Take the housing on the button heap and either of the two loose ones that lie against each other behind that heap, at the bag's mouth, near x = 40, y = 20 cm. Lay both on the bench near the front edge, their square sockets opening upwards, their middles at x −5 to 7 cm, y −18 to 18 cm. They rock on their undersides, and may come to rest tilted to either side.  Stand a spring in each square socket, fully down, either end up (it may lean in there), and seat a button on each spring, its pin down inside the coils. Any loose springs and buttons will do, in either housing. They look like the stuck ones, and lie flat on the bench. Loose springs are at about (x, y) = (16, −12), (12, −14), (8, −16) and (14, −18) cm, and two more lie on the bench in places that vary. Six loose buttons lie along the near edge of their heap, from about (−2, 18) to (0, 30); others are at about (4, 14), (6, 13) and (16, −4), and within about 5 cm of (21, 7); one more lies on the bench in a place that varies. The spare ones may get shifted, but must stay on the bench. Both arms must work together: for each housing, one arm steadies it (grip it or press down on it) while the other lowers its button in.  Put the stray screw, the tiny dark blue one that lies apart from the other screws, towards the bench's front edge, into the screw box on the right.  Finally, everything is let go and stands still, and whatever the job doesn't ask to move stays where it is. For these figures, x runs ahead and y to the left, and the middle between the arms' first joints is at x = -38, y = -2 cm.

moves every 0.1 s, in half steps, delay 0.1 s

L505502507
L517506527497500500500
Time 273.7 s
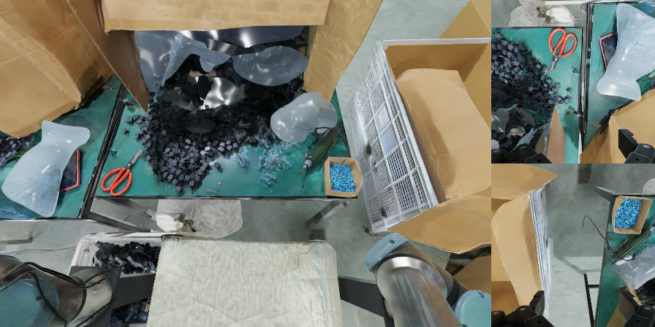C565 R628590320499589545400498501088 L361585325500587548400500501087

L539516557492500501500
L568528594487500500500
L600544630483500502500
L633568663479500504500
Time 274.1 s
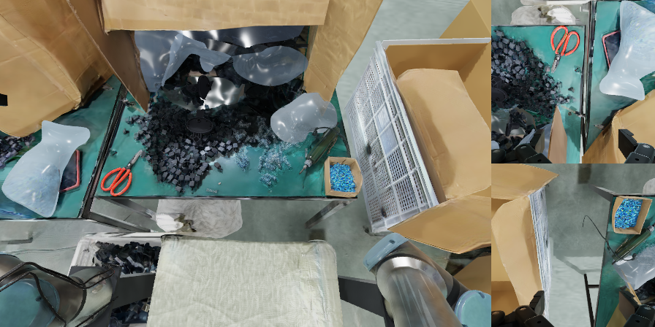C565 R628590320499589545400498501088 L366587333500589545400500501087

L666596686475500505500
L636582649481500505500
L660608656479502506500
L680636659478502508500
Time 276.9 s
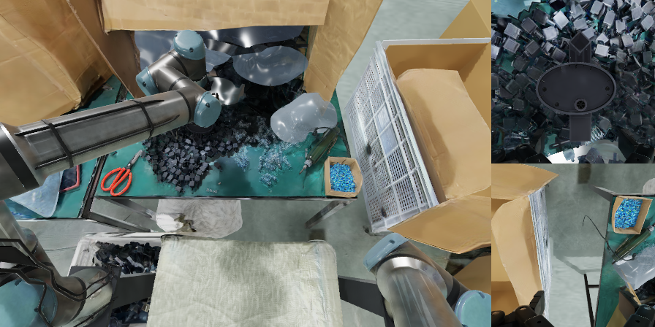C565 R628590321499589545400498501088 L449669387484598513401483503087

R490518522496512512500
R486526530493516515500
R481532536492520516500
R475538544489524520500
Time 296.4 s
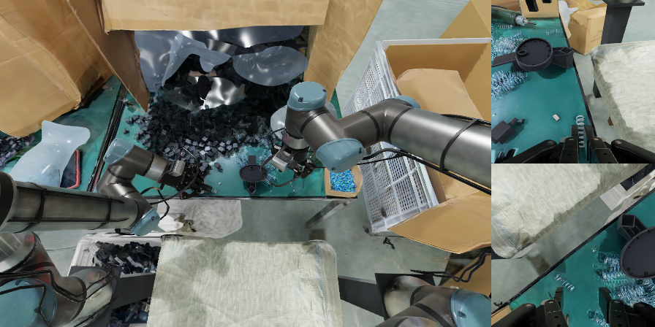C565 R530668319500599486421509561046 L462683312570571487482500402010

L578384499520482498490
L572410497552516496490
L557440497580552493490
L535464498606588493490
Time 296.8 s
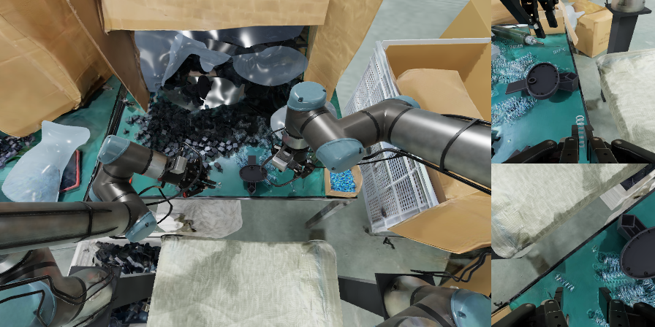C565 R530668319500599486421509561046 L470671312570571496481513403010

L518480500623614494490
L508490499632628496490
L503494500636634497490
L503496500639638497490
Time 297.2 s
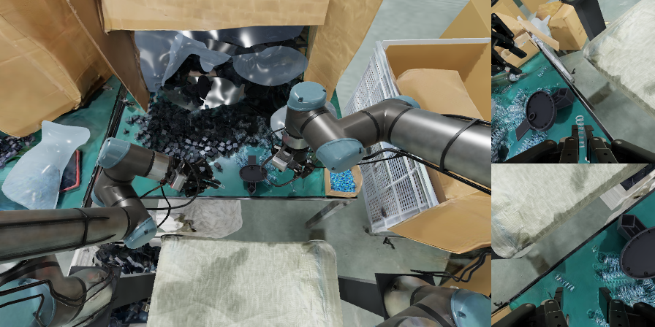C565 R530668319500599485421509561046 L472669312571571499445554437010

L503498500643644498490
L502498501649648497490
L502498501652652497490
L502498501657658497490
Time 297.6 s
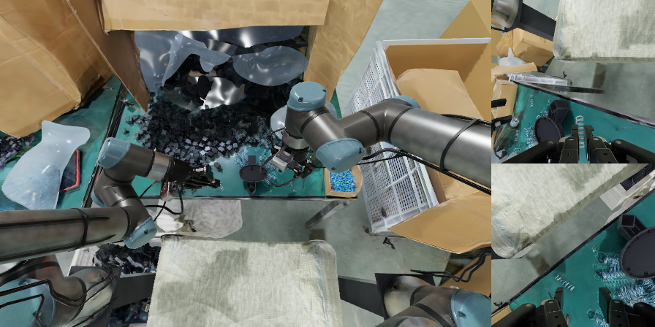C565 R530668319500599485421509561046 L472669312571571499429571502010

L500498500662662498490
L500498500667666497490
L500498500672672498490
L500498500643642498490
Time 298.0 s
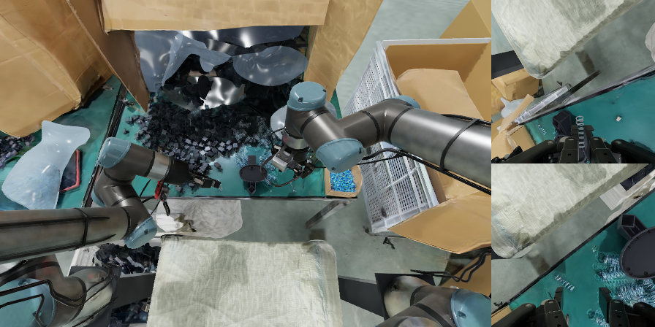C565 R530668319500599485421509561046 L472669312571571499448553566010

L500498500615614498490
L500498500587586498490
L500498500557558500490
L500498500533532501490
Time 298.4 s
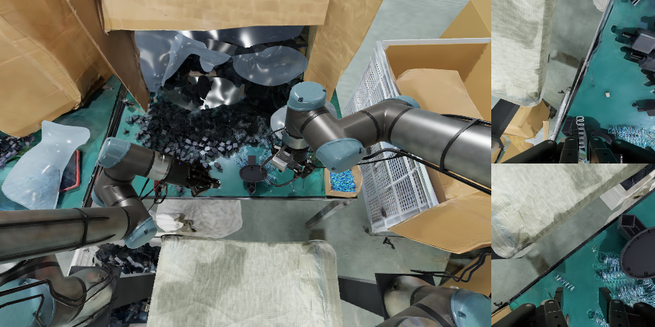C565 R530668319500599485421509561046 L472669312571571499484517597010

L501498498516516500490
L503498500508508499490
L554498503510510500490
L656500498520520501490
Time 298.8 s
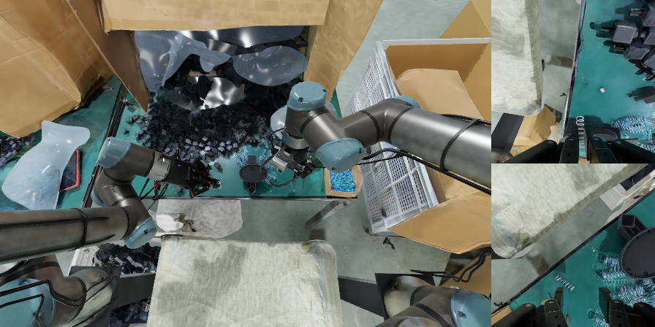C565 R530668319500599485421509561046 L472669312571571499491511599010

L709504490524524499490
L686504487521522499490
L635504486516516500490
L578502489508508499490
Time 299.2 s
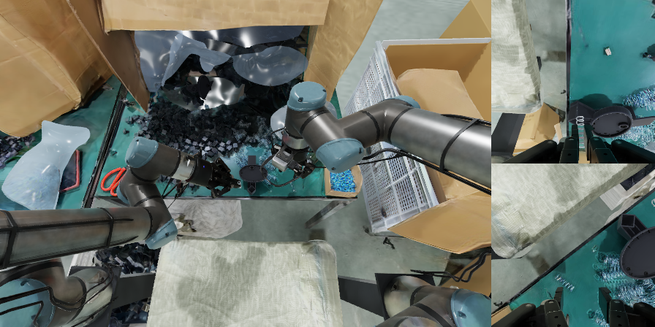C565 R530668319500599485421509561046 L493669311571571499500502600010

L541500494506504499490
L520500498
L510498500
L506498499
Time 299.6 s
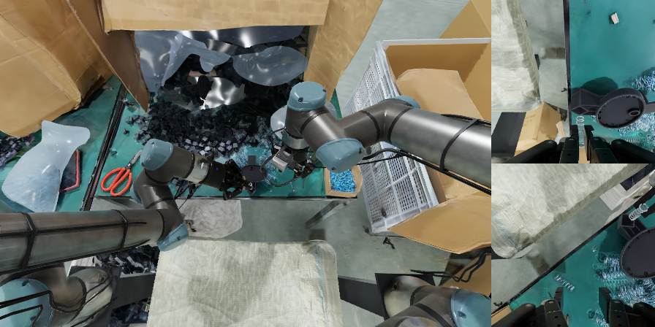C565 R530668319500599485421509561046 L498669310571571499501500600010

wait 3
L500502500
L500506500
L500510500
L500514500
L500516500
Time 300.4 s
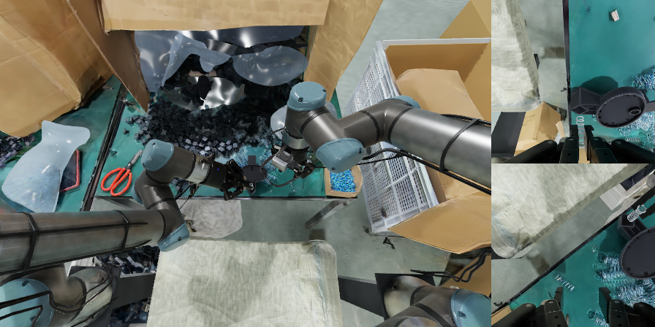C565 R530668319500599485421509561046 L498670310571570499501500600010

L498516499
L498516499
L498514499
L498514499
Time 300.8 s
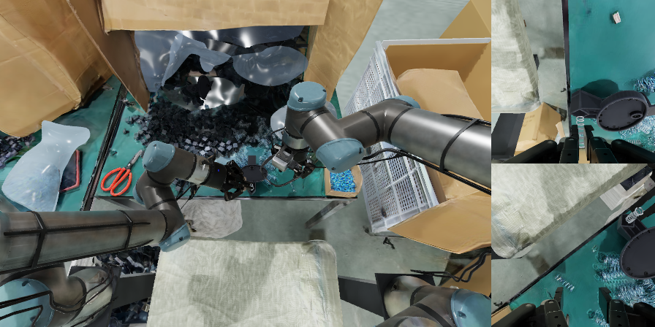C565 R530668319500599485421509561046 L498672310571570499501500600010

L499512502
L499512502
L499510502
L499510502
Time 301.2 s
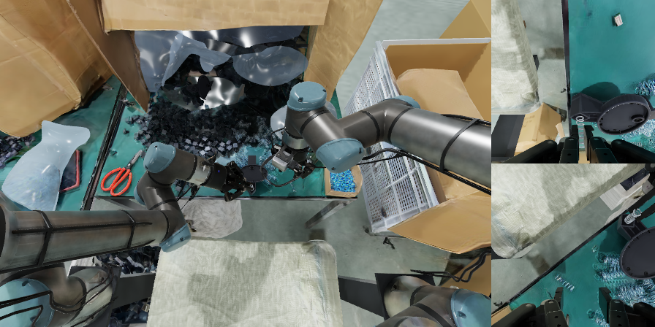C565 R530668319500599485421509561046 L498673310571571499501500600010

L500510500
L499510502
L498510499
L497510500
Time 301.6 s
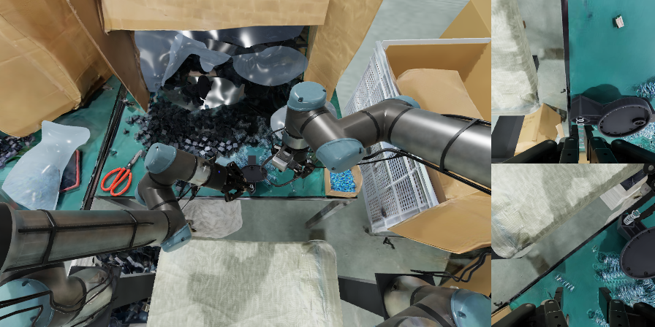C565 R530668319500599485421509561046 L498674310571571499501500600010

L497510500
L497510500
L497508500
L498506499
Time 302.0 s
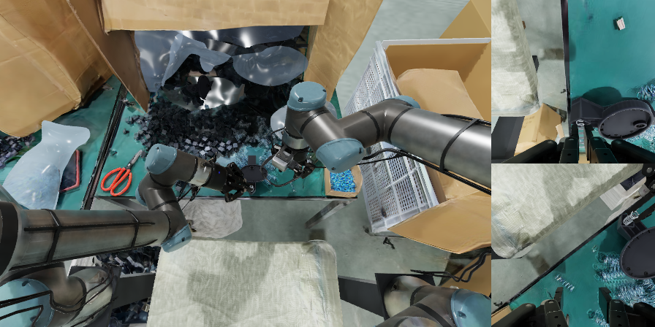C565 R530668319500599485421509561046 L498675310571571499501500600010

L498504499
L500504500
hold
hold
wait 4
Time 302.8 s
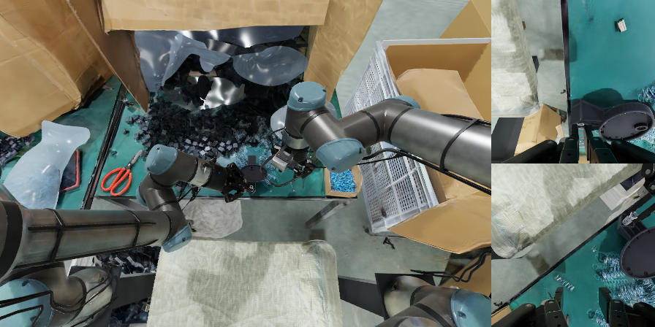C565 R530668319500599485421509561046 L498676310571571499501500600010

L499500502500500500514
L499500502500500500512
L497500500500500500512
L498500499500500500512
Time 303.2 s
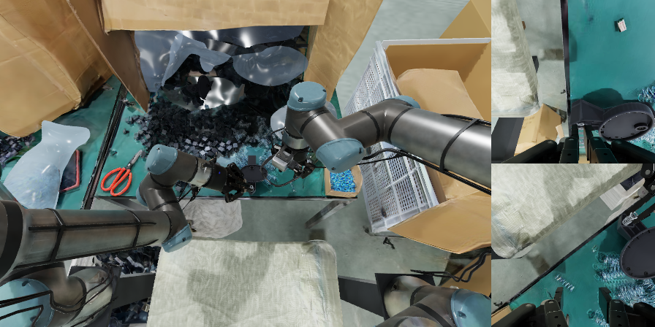C565 R530668319500599485421509561046 L498676310571571499501500600010

L496456502499502502517
L493414505
L472382521488512506506
L453362539478522508506
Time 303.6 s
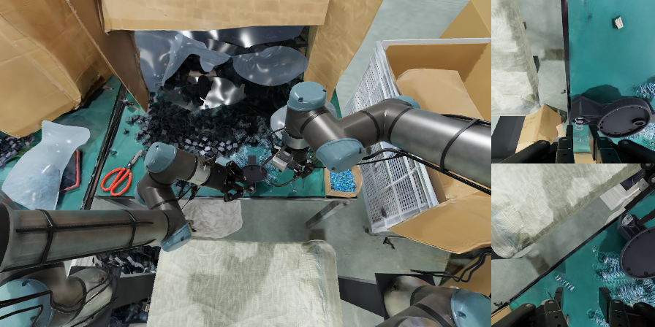C565 R530668319500599485421509561046 L498670311570571498502501600024

L454390535447486511500
L463420527419448514500
L475450515397408519500
L487474507381384522500
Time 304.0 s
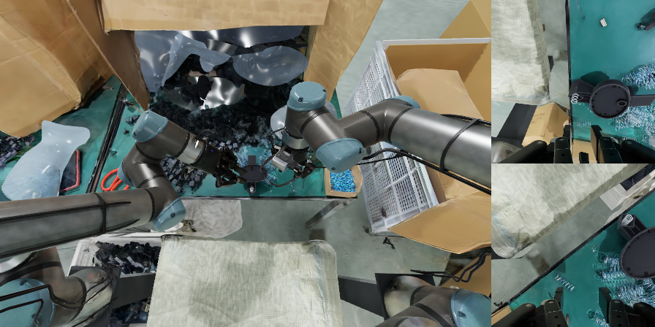C565 R530668319500599485421509561046 L493658315567573487493524597027

L493486505373370526500
L496492502372362527500
L499494502400392522500
L499496502428422516500
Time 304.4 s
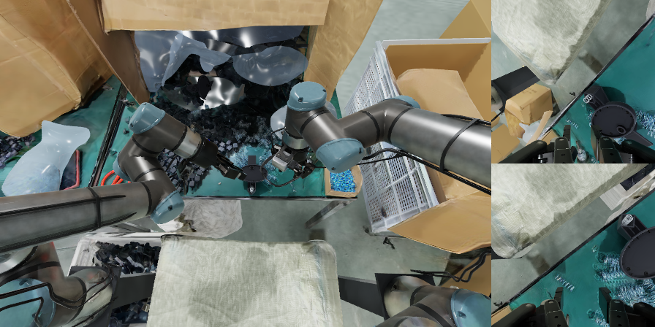C565 R530668319500599485421509561046 L492657315567573485448560560027

L499496502454450509500
L499496502475472505500
L500496500487486503500
L500498500494494501500
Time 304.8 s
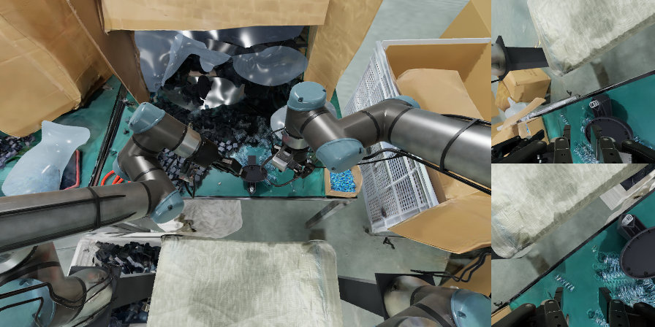C565 R530668319500599485421509561046 L492657315567573485435567536027

hold
hold
hold
L496502505496496502500
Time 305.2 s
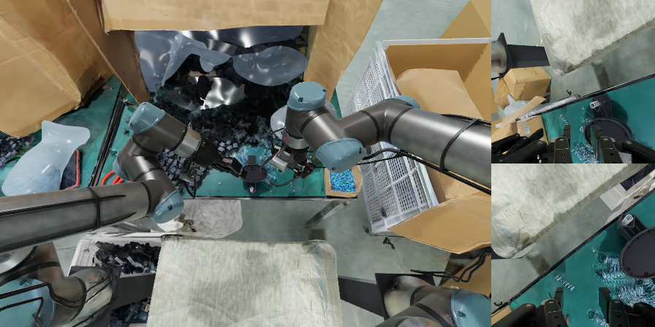C565 R530668319500599485421509561046 L492657315567573485434567534027

L487516516482488509500
L475536531464474519500
L458558548441458532500
L442574561419442542500
L425584570403430550500
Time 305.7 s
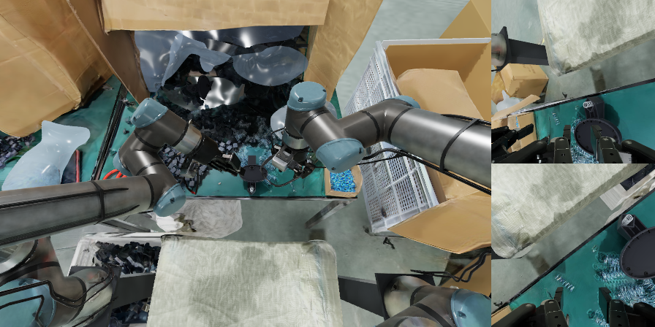C565 R530668319500599485421509561046 L489661319562576480426565514027

L411584575392418557500
L403580575385414559500
L401570571387412560500
L405558562395418556500
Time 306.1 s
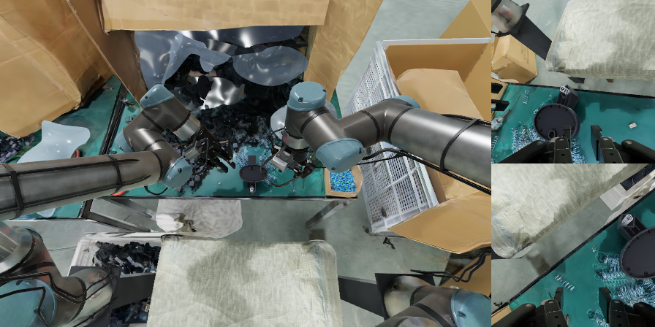C565 R530668319500599485421509561046 L479672328554577465417541463027

L419544552408428549500
L437530539431446537500
L457518524454464525500
L476510514473480514500
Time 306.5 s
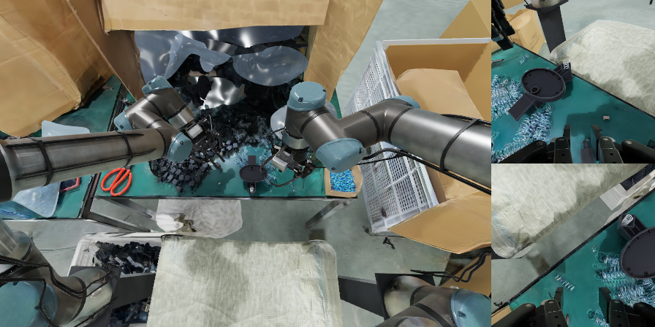C565 R530668319500599485421509561046 L470677334551572453427507432027

L487504507487490507500
L493502502492494504500
L496502502
hold
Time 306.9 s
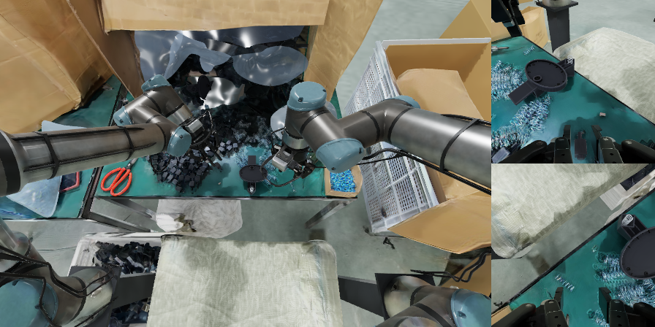C565 R530668319500599485421509561046 L468677335551571451430500428027

hold
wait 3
R492500506497494503500
R474500523491484505500
R446502544482466509500
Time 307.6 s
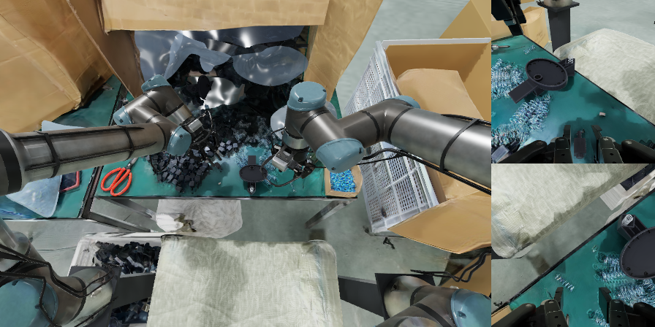C565 R529668320500599485420509560046 L468677335551571451431499428027

R416508566470450514500
R390514581462434521500
R370522587456424526500
R362530587454420532500
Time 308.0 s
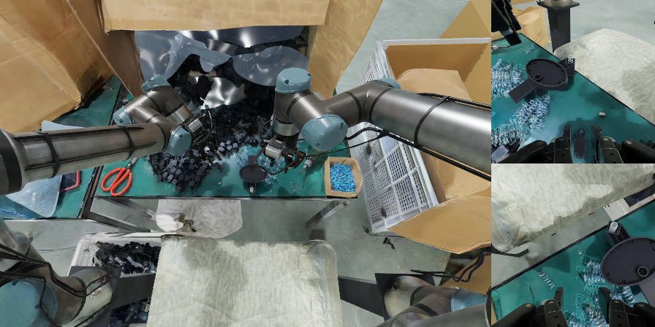C565 R519669328498596473409510540046 L468677335551571451431499428027

R367536578455424533500
R384536563461434532500
R411532546469450526500
R442522527480468518500
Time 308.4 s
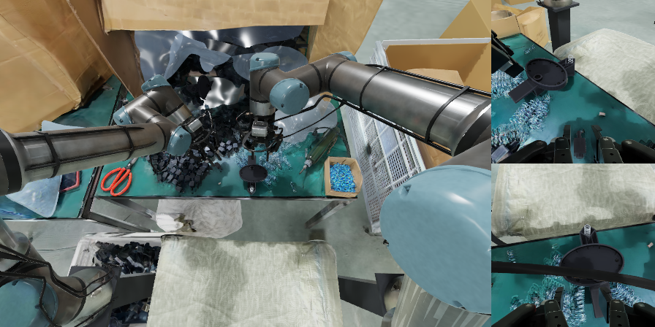C565 R504673337497589455400502510046 L468677335551571451431499428027

R465514515488482511500
R482508506493490505500
R490506502496496502500
R494504501
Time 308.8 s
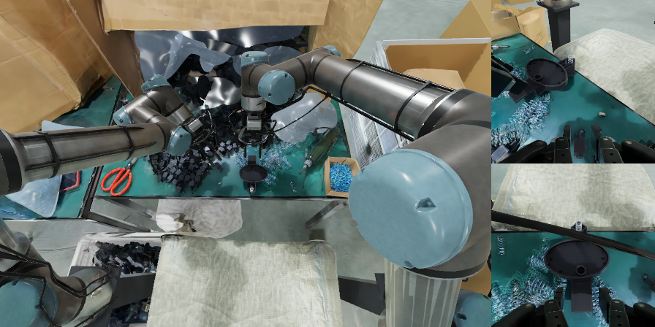C565 R500674339497587451400497502046 L468677335551571451431499428027

R496504499
hold
hold
hold
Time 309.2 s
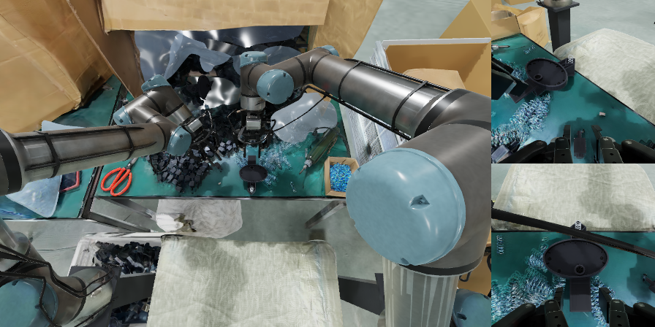C565 R499675339497587450400498502046 L468677335551571451431500428027

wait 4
R502504501 L500504500
R501510498 L500508500
R501514498 L500510500
R501518498 L498514499
R501518498 L498516499
R501518498 L498514499
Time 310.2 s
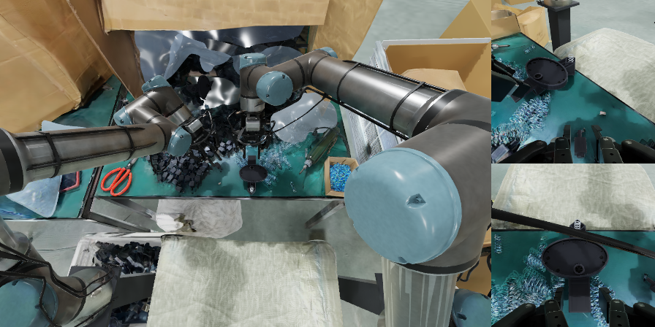C565 R499676339497587450400497502046 L468678335551571451431500428027

R501514498 L498512499
R501514498 L498512499
R501512498 L498512499
R501512498 L500512500
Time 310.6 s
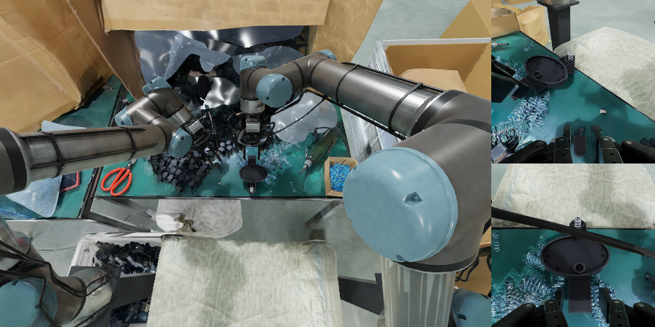C565 R499678339497587450400497502046 L468679335551571451431500428027

R501510498 L500512500
R501510498 L500512500
R501510498 L498512499
R501508498 L498512499
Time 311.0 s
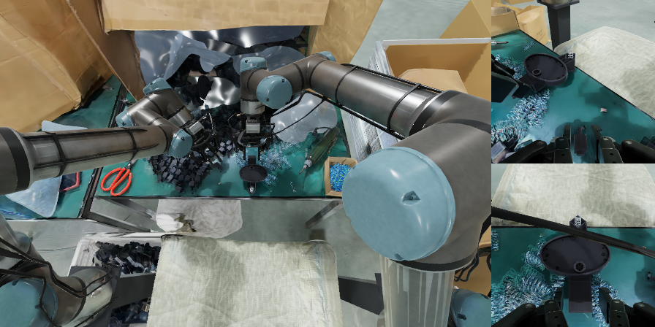C565 R499679339497587450400497502046 L468681335551571451431500428027

R501508498 L498512499
R501508498 L498512499
R501508498 L500512500
R501508498 L500510500
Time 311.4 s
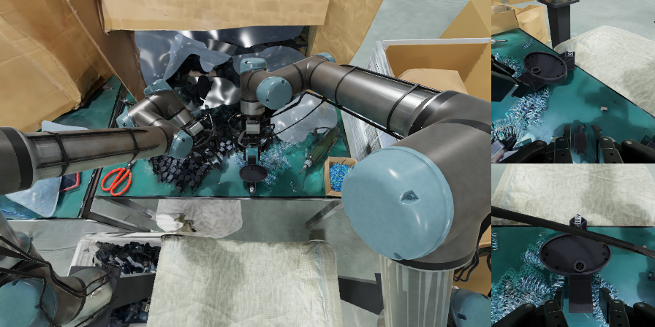C565 R499679339497587450400497502046 L468682335551571451431500428027

R501508498 L500508500
R500508500 L498508499
R500508500 L498508499
R500508500 L498508499
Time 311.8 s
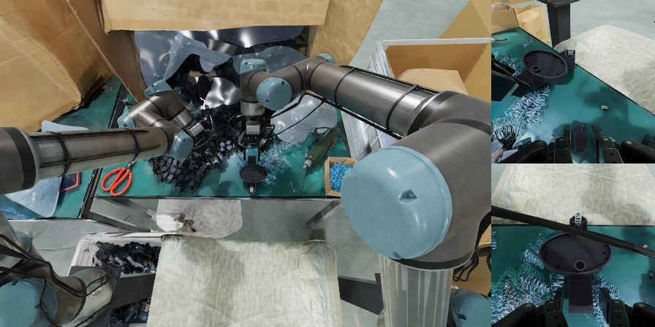C565 R499680339497587450400498502046 L468683335551571451431500428027

R501506498499498502460 L498506499500500500472
R501504498499498502460 L500504500500500500472
R501502498500498500460 L500502500500500500472
hold
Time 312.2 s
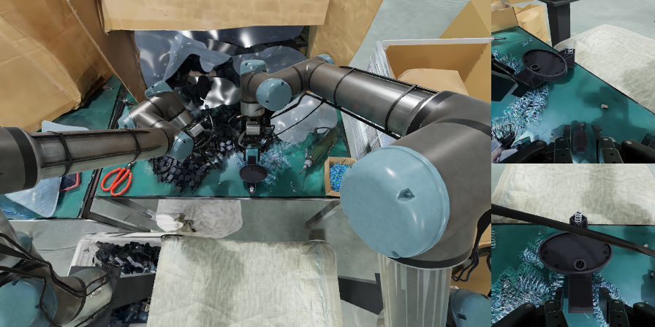C565 R499681339497587450400497501031 L468683335551571451431500428020

R501500498500500500470 L500500500500500500480
R501500498500500500471 L500500500500500500484
R501500498500500500471 L500500500500500500484
R501500498500500500471 L500500500500500500484
